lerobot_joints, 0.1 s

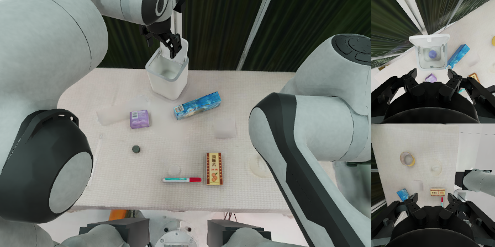R joints 0 -41 1 -155 0 113 45, 325 -249 305, -2 0 -100, -100 -1 2, 85. L joints -19 20 2 -95 -1 115 -30, 630 64 271, 0 0 -100, -51 -86 0, 85. Camera 124 -20 853, 38 -1 -93, 2 -100 2
{"right_j1.pos": -0.4, "right_j2.pos": -40.6, "right_j3.pos": 0.6, "right_j4.pos": -154.6, "right_j5.pos": 0.5, "right_j6.pos": 113.0, "right_j7.pos": 44.6, "right_grip.pos": 100, "left_j1.pos": -18.5, "left_j2.pos": 20.1, "left_j3.pos": 2.1, "left_j4.pos": -95.1, "left_j5.pos": -0.6, "left_j6.pos": 115.3, "left_j7.pos": -30.2, "left_grip.pos": 100}

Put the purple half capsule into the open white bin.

{"right_j1.pos": -0.4, "right_j2.pos": -40.6, "right_j3.pos": 0.6, "right_j4.pos": -154.6, "right_j5.pos": 0.5, "right_j6.pos": 113.0, "right_j7.pos": 44.6, "right_grip.pos": 100, "left_j1.pos": -18.6, "left_j2.pos": 20.0, "left_j3.pos": 2.0, "left_j4.pos": -95.0, "left_j5.pos": -0.6, "left_j6.pos": 115.0, "left_j7.pos": -30.3, "left_grip.pos": 100}
